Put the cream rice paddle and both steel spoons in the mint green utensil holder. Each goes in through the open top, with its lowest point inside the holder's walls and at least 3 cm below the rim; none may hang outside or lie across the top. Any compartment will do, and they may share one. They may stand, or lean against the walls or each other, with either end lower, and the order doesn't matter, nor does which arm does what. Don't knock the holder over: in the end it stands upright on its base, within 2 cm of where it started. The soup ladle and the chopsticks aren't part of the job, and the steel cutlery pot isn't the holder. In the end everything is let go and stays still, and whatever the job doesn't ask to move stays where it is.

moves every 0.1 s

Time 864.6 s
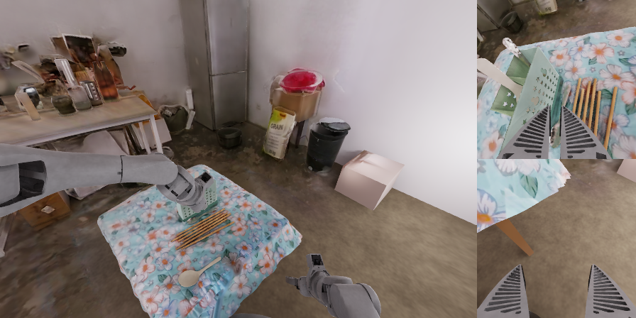C533 R566715350502586551600500497119e553609232 L459657400503584554576533444018e409534309 E500533

L502509501491503506500
L502506502493503505500
L501505502494503505500
L500505502495502505500
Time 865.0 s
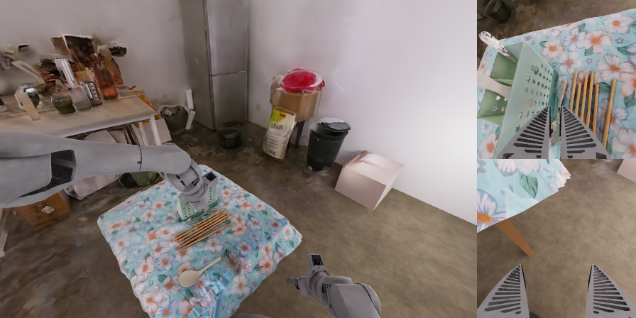C533 R566715350502586551600500497119e553609232 L460661400499589545572532438018e418533314 E500533

L500505502495502504500
L500505502495502504500
L499503503496502504500
L500503502496502503500
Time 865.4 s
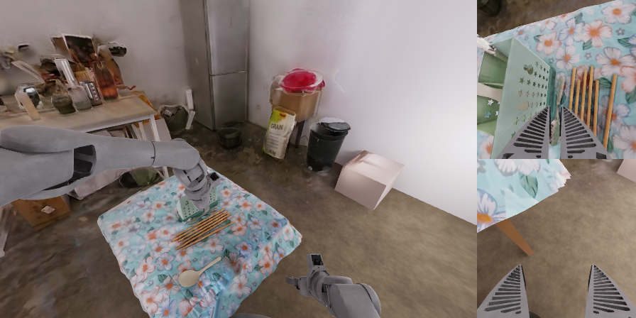C533 R566715350502586551600500497119e553609232 L460664400496592539568531434018e425532317 E500533

L500502502497501502500
L500501502498501502500
L499502502498501503500
L499502502497501503500
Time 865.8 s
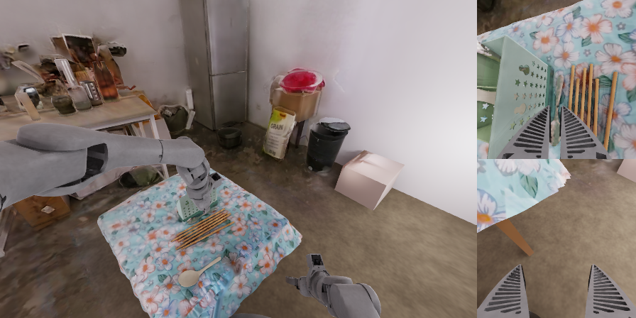C533 R566715350502586551600500497119e553609232 L460665401494593535567530432018e430532319 E500533

L500501501497501502500
L500500502498501502500
L499500502
L499500501498501502500
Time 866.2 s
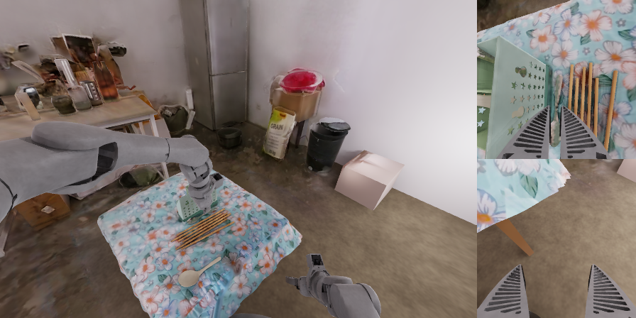C533 R566715350502586551600500497119e553609232 L460666401492594533565530430018e434532320 E500533

L499501501498501502500
L500500502498500502500
L499501501
L499501501498501502500
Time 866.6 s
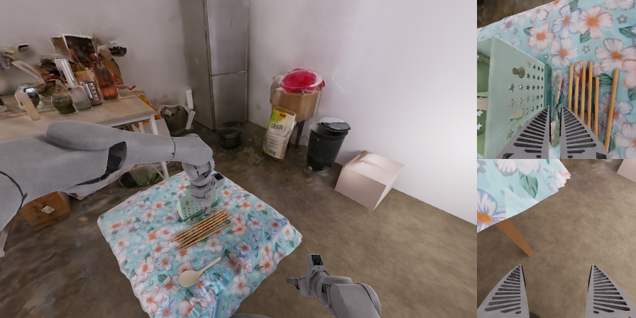C533 R566715350502586551600500497119e553609232 L460667401491595530564529429018e438533321 E500533

L499502501498501502500
L500500501498501502500
L499500501
L499500501499500502500
